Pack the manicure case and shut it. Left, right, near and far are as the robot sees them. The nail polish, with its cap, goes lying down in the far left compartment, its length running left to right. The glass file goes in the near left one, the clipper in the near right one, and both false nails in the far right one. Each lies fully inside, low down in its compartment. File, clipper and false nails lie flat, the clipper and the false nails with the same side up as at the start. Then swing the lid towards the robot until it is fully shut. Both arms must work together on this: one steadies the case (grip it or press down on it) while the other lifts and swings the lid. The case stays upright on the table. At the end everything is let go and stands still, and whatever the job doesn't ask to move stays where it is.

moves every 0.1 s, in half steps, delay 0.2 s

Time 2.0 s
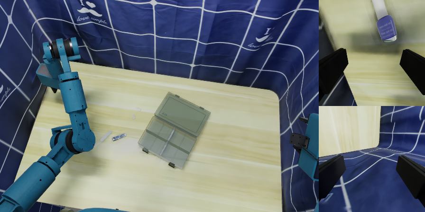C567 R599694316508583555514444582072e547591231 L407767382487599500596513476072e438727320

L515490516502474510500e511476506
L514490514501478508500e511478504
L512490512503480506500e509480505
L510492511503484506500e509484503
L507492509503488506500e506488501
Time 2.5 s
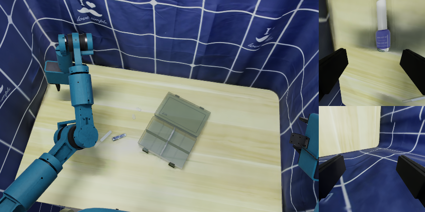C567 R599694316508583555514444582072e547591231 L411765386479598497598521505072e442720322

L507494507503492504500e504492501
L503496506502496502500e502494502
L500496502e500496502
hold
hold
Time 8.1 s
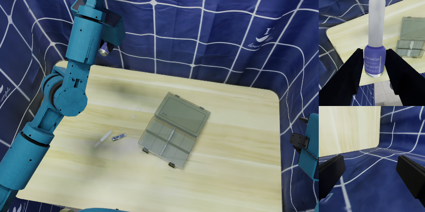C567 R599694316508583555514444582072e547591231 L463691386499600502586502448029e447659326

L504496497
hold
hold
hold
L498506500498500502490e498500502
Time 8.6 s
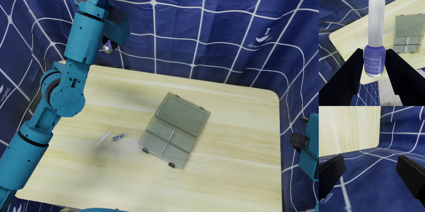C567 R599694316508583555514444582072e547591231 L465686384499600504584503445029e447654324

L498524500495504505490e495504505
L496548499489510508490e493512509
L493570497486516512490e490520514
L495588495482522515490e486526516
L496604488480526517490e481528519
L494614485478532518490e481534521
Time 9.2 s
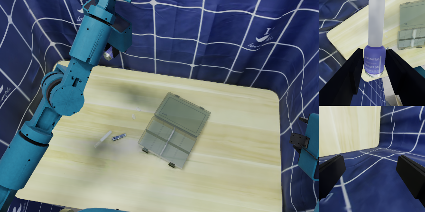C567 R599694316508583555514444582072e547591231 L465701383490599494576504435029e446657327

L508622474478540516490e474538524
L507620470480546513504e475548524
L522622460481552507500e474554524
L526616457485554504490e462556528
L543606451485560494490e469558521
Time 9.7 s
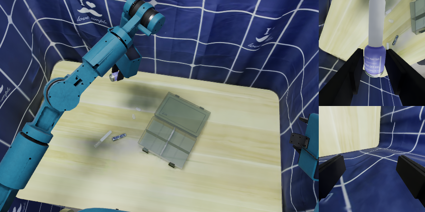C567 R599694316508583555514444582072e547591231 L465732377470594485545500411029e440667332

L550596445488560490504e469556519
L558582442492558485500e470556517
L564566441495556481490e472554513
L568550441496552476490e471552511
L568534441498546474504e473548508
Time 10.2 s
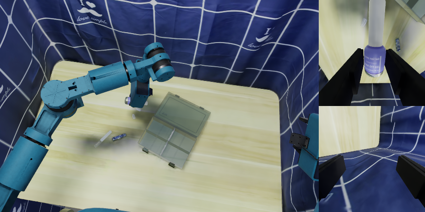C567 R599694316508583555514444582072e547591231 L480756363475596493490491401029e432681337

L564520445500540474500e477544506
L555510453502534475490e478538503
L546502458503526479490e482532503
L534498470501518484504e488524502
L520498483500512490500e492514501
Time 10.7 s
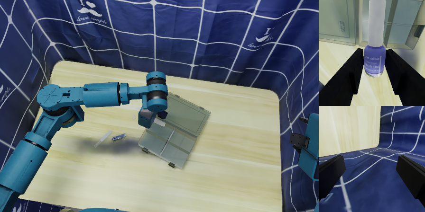C567 R599694316508583555514444582072e547591231 L495761351494600500457497410029e426691339

L505500493500504498490e498504500
hold
L500500500500500500504
hold
L500500500500500500490
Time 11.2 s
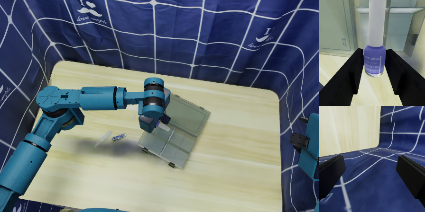C567 R599694316508583555514444582072e547591231 L498760348500600500451500413029e425694339

L502512500
L502524502500498500504
L500528502
L500520500500498500490
L500520500
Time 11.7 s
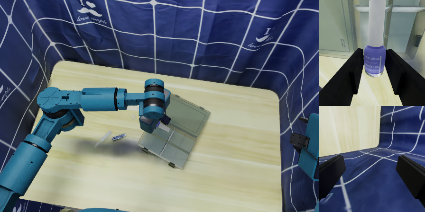C567 R599694316508583555514444582072e547591231 L498764348500600500452500412029e425696339

L500526500500500500504
L500530500e496502501
L500530500500500500490e496500501
L496516503
L498516500500500500504
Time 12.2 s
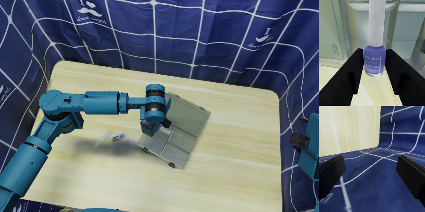C567 R599694316508583555514444582072e547591231 L499771347500600500452500412029e425699338

L500524500
L500530500500500500490
L500526500
L500520498500500500504
L498516500
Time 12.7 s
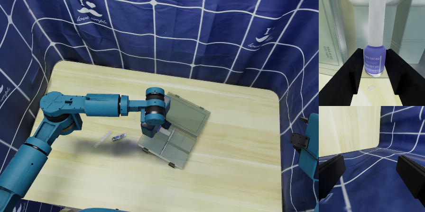C567 R599694316508583555514444582072e547591231 L499776348500600500452500412029e425701338

L500510500500500500514
L500502500500500500505
Le500490502
hold
hold
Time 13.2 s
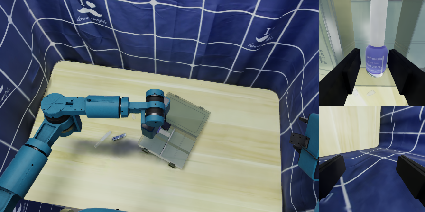C567 R599694316508583555514444582072e547591231 L499779347500600500452500412034e425702337

hold
hold
L500488500
L500478500
L500484500
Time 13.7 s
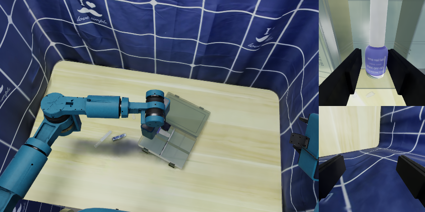C567 R599694316508583555514444582072e547591231 L499778347500600500452500412034e425701338

L500482500
L500476500
L500472502
L500472500
L502470500
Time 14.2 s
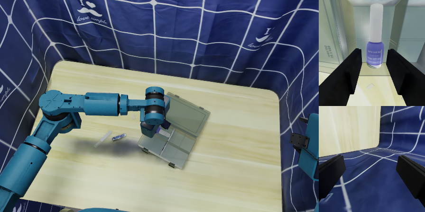C567 R599694316508583555514444582072e547591231 L499773348500600500452500412034e424698338

L502470500e501468506
L500480502e501472504
L499478504500500500493
L500474500500500500493
L500472500
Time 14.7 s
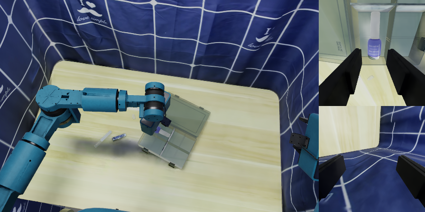C567 R599694316508583555514444582072e547591231 L499766347500600499452500412030e424692340

L500472502
L500470502
L500482500
L500496500
hold
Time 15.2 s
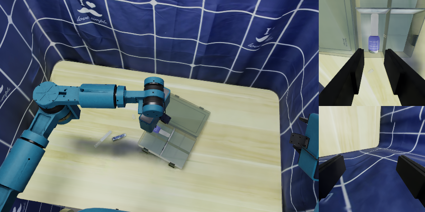C567 R599694316508583555514444582072e547591231 L498759348500600500452500412027e424688340

hold
L501500496e502494500
L508500485e504478501
L510500472e506458501
L506504461500498500500e504438501
L494512450496494503500e506422497
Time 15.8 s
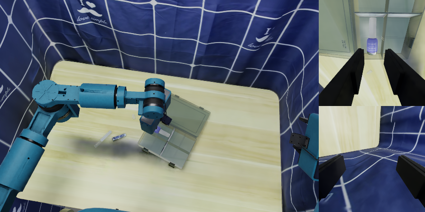C567 R599694316508583555514444582072e547591231 L499759345500600499452499412027e425685340

L473522446495488507500e507410493
L451530449494480511500e506402487
L426534457492468513500e507396481
L404534469494456515500e504394475
L389528487497444517500e503396469
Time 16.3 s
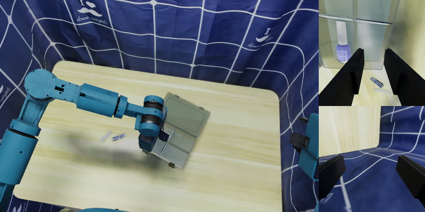C567 R599694316508583555514444582072e547591231 L491767328495600492468490406027e427661337

L383518502500434514500e502400463
L383506519504426512500e500404460
L388496532507424509500e498414460
L397486541513426506500e496424460
L410480543515430504500e496436462
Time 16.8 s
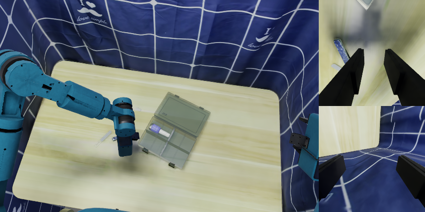C567 R599694316508583555514444582072e547591231 L462771329491599486532490406027e427636329

L427478540514440502500e497448468
L447480535512456500500e496462476
L467488521508476499500e498478486
L487494508504490499500e499492494
hold
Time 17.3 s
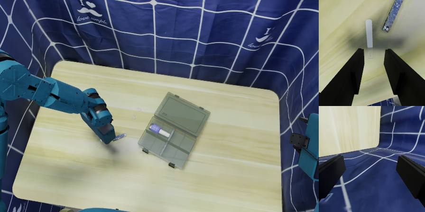C567 R599694316508583555514444582072e547591231 L445767338495600494571500430027e427624322

hold
hold
hold
L500512500
L500522500
L500524498
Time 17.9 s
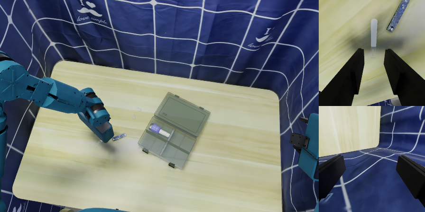C567 R599694316508583555514444582072e547591231 L445767338495600495573500431027e426623321

L500522498e489520520
L500520498e483520523
L501518496
L500516498
L500512500
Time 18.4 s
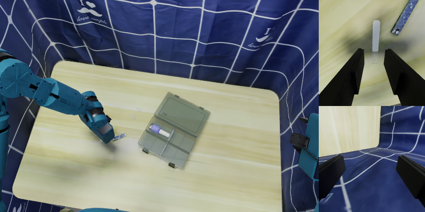C567 R599694316508583555514444582072e547591231 L445772339495600495573500431027e426627324

L500512500
L500512500
L500510500
L500510500e495510509
L500510500e495510509
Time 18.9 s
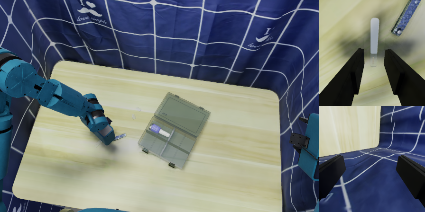C567 R599694316508583555514444582072e547591231 L445776338495600495573500431027e427630326

L500508498
L500508498
L500506500
L500506500
L500506500
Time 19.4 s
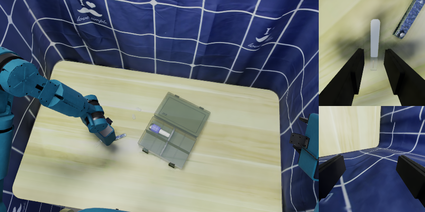C567 R599694316508583555514444582072e547591231 L445778338495600495573500431027e427631327

L500506500
L500504500
L500504500
L500506500
L500506500
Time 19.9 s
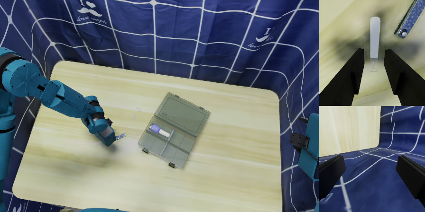C567 R599694316508583555514444582072e547591231 L445779338495600495573500431027e428633327

L498504500
L498504500
L500506500
L500506500
hold
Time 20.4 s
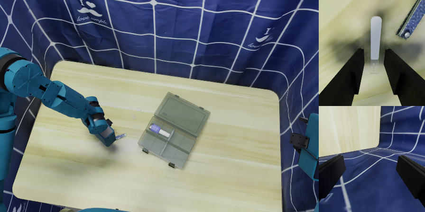C567 R599694316508583555514444582072e547591231 L445780338495600495573500431027e428633328

hold
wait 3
L500504500
L500508500
L500508500
L500508500
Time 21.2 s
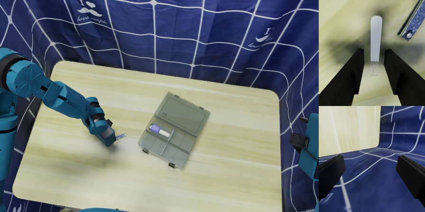C567 R599694316508583555514444582072e547591231 L445781338495600495573500431027e429634328

L500504500500498500481
L500502498500498500481
L500500500500500500491
hold
hold
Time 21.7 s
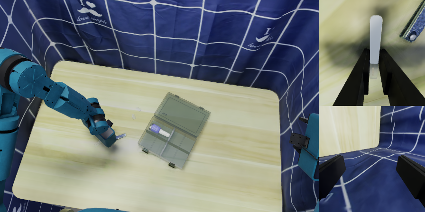C567 R599694316508583555514444582072e547591231 L445782338495600495573500432012e430635328

hold
L500488500500500500504
L500476500
L500474500
L500480500
L502480500
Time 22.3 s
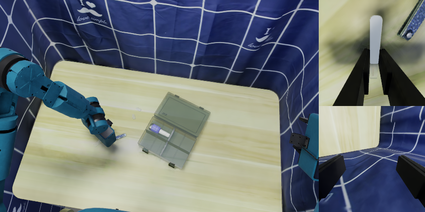C567 R599694316508583555514444582072e547591231 L445780338495600495573500432012e429634328

L502474500
L500472502
L500472502
L500470500
L500470500
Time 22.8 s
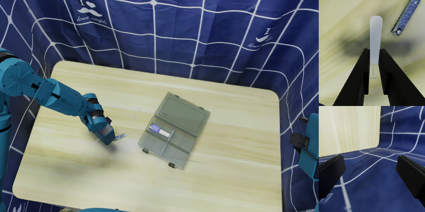C567 R599694316508583555514444582072e547591231 L445773338495600495573500432012e425628326

L500476502
L502476502
L502474500
L500472500
L500472500
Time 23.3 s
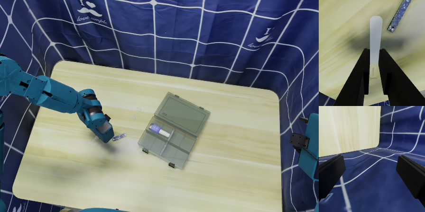C567 R599694316508583555514444582072e547591231 L445766338495600495573500432012e421623324

L502470502
L500470502
L500476502
L500488502
L500498500
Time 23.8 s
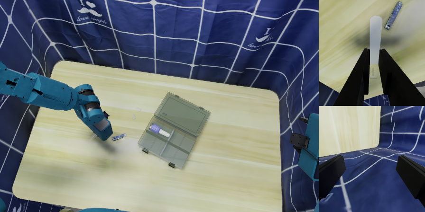C567 R599694316508583555514444582072e547591231 L445759338495600494573500432012e418619322

hold
hold
L512502502500508502500e507506503
L547508505498530502500e524524510
L590514506498556502500e543544517
L625518498498572502500e558564521
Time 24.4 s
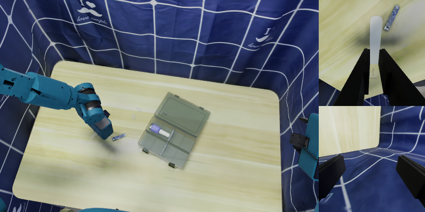C567 R599694316508583555514444582072e547591231 L449759339494600495566501425012e420622322

L650516486500578502500e566576520
L658510473500574498500e565580516
L646504465497562496500e558576511
L614500468497546496500e545564505
L571500475497528496500e529538502
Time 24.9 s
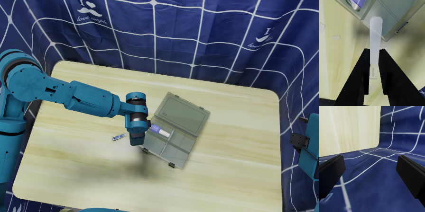C567 R599694316508583555514444582072e547591231 L486761336491600501505501400012e433637326

L526500488498510498500e510514500
L504500497
hold
hold
hold
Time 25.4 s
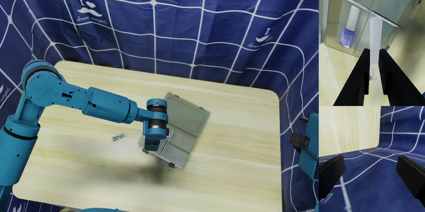C567 R599694316508583555514444582072e547591231 L495761333493600500492500400012e438644327

L500512500
L500524500
L498528498
L498528498e495530517
L500528500e491536520
L500528498
L498528498
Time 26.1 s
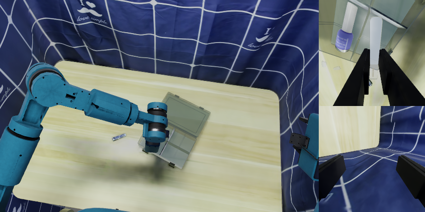C567 R599694316508583555514444582072e547591231 L495767333493600501492500400012e439649328

L498528498
L500526498e492534515
L500526500e489540518
L500528498
L500528498
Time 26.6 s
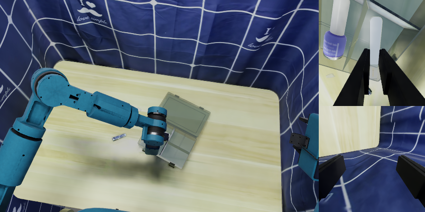C567 R599694316508583555514444582072e547591231 L494774332492600501492500400012e439656331

L500528500
L500518500e492530511
L500514498e486532514
L500516498
L498510500500500500514
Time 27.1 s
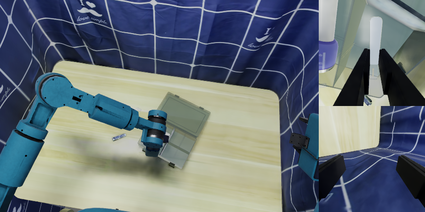C567 R599694316508583555514444582072e547591231 L495780332493600500492500400012e438663333

L500502500500500500509
hold
hold
hold
hold
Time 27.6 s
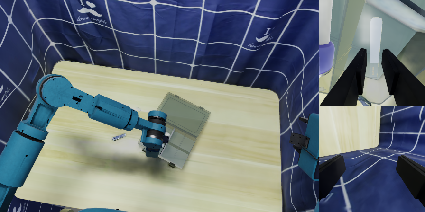C567 R599694316508583555514444582072e547591231 L495781332493600500492500400021e437665334

hold
L500488500
L500476500
L500472500e483498509
L500472500e481500509
L502472502
L502472500
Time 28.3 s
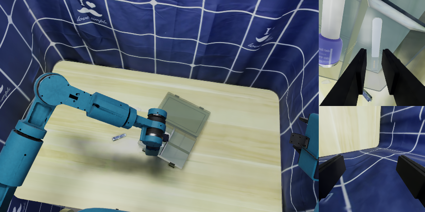C567 R599694316508583555514444582072e547591231 L495777332493600501492500400021e436663334

L500472500
L500470502
L500478502e487502506
L500480500502500500508e487506508
L500476498500500500508
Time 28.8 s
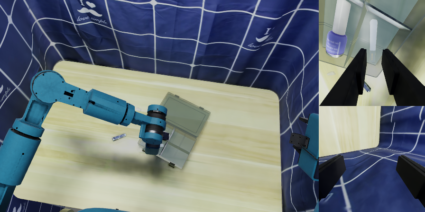C567 R599694316508583555514444582072e547591231 L495769333493600501492500400021e434661335

L500472500
L502472500
L502470500
L500470502
L500472502e488496504
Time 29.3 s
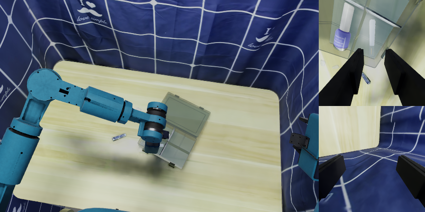C567 R599694316508583555514444582072e547591231 L494763331492600500492499400028e432659335

L500486502e491504506
hold
hold
hold
hold
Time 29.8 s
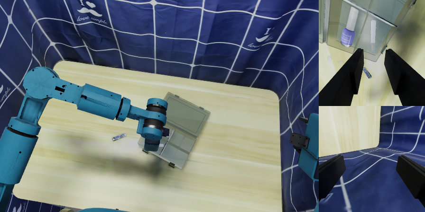C567 R599694316508583555514444582072e547591231 L495759332492600501491500400028e430656335

L496504499e496492501
L480512501500496498500e491474497
L459522507502488498500e485450492
L433528515502480500500e482432487
L414528520502474500500e479422481
L401520526502468498500e474418476
L398510530501462496500e474420474
